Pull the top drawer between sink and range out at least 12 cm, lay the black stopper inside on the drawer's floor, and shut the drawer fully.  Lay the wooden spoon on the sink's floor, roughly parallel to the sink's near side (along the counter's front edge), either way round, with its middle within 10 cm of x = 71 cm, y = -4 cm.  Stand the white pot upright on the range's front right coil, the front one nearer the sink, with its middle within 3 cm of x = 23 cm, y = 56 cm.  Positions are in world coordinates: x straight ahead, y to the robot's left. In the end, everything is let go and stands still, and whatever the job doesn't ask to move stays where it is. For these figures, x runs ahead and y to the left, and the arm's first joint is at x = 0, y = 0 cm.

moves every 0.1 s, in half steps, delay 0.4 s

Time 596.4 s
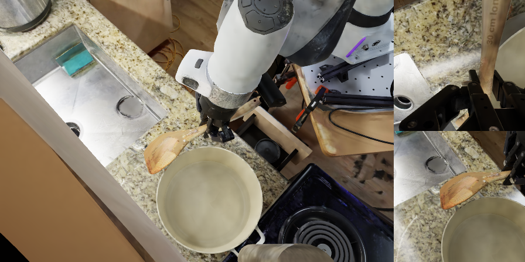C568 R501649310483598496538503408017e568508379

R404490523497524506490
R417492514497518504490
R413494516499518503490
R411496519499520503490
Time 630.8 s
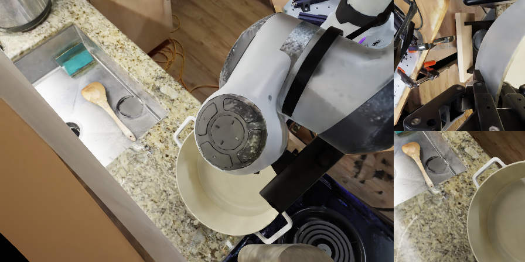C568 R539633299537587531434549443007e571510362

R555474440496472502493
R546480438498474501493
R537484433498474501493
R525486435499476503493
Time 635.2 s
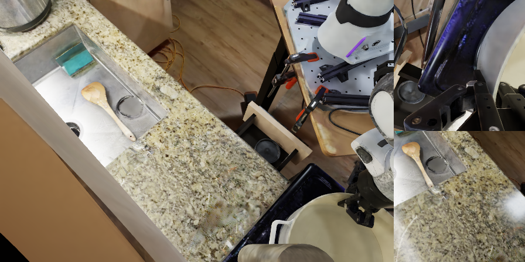C568 R580658269498600493473492404005e583509353

R506510515495500498495
R506510515495500498495
R505510513
R505508513
R506506511
R506504508
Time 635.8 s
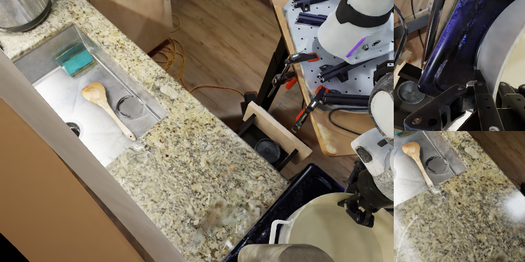C568 R580658270498600492472492404005e583509353

R506504508
R506504508
R506504508
R506504508
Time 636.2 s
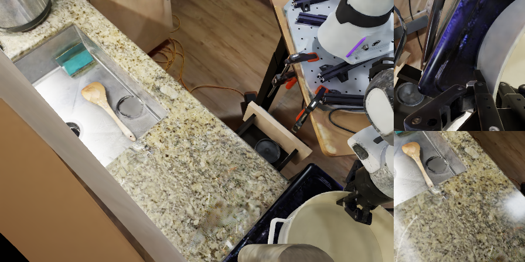C568 R580659270498600491473490404005e583509353

R506504508
R505502506
R505502506
R505502504
R504502503
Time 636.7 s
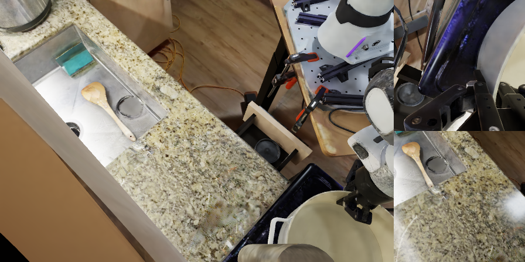C568 R580659270498600490472490404005e583509353

hold
hold
hold
hold
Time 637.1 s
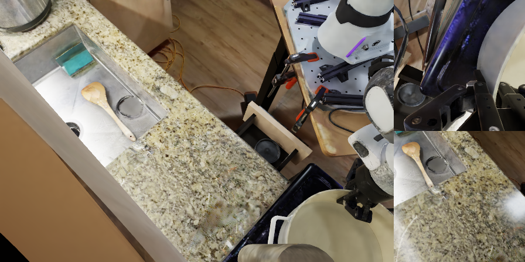C568 R581659271498599490472490404005e583509354

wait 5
R503500501500500500528
R503498501500500500528
R503498501500500500526
R505506504502500499517
R509476513504502495508
R511444521506502495500
R509412527506502495500
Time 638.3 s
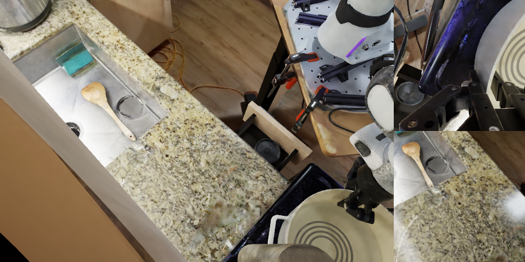C568 R580657270496599488473488404025e584508355

R501394536507502496500
R493402542508516498500
R489414544508530498500
R493450538507526496500
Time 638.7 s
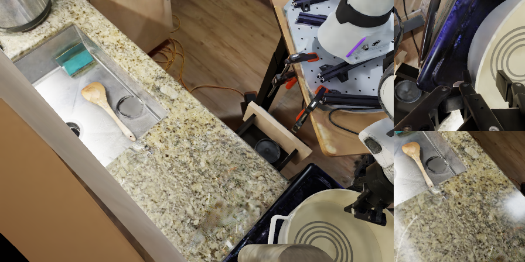C568 R581651269497599487472487405034e589505359

R499480528506516495500
R504506521507506492500
R507520514507502487500
R511522508508502485500
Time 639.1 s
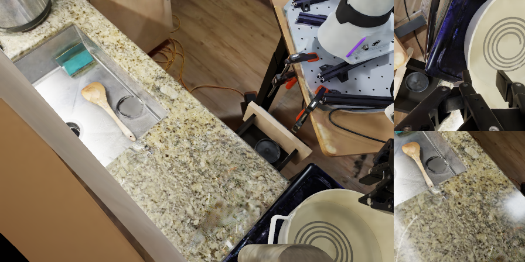C568 R580634271494599487464486408034e605500370

R511520503506500486500
R512520501506500486500
R512520501506500486500
R512520501506500486500
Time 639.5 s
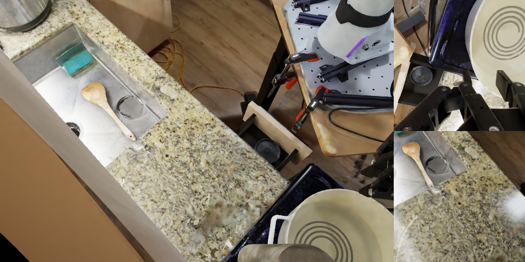C568 R579631274491599488460485410034e612499374

R512520501506500486500
R513520500506500486500
R512518498504500487500
R511514492503498489500
R511510490503498492500
R511506490503498492500
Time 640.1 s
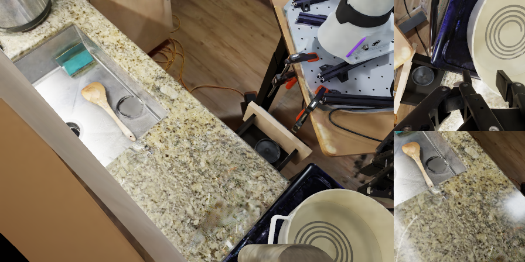C568 R579631275492599489459487410034e612499374

R508506489503498492500
R508506489503500492500
R508506489501500493500
R508506489501500493500
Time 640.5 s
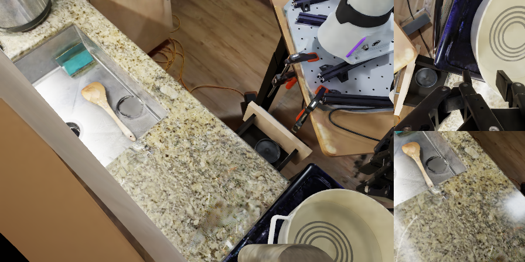C568 R579632276494599490459488409034e611499373

R508506489501500493500
R508506489501500493500
R508506489501500493500
R508506489501500493500
R509506491501498493500
R505504493502498495500
R504502495
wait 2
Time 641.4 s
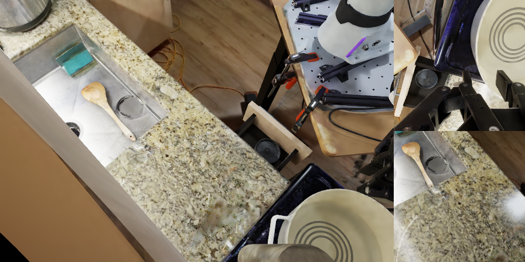C568 R580633275495599490459489409034e610499373

hold
hold
hold
hold
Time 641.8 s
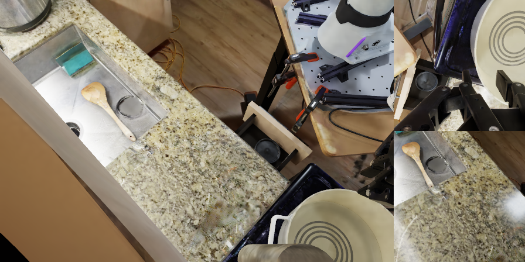C568 R580633274497599490459490409034e609499372

hold
R488514524502514495467
R476528549501530488467
R466542569501542484470
R459550582502546483479
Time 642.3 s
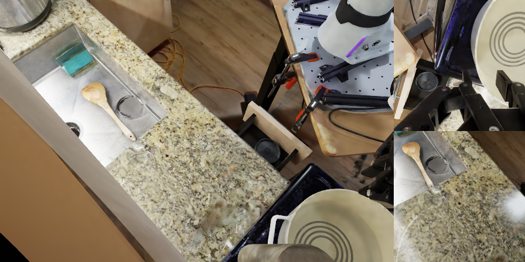C568 R580633274497600490460490409034e609499372

R455550587502548486489
R454550585500548487500
R454552580498548488500
R453554579498548488500
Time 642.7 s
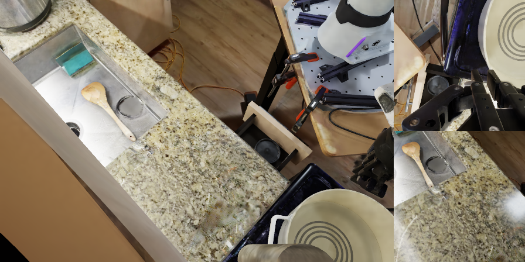C568 R577638282504600493444496417002e608499372

R451556575500550487500
R452558572500550487500
R451560571500550487500
R452562568500550487500
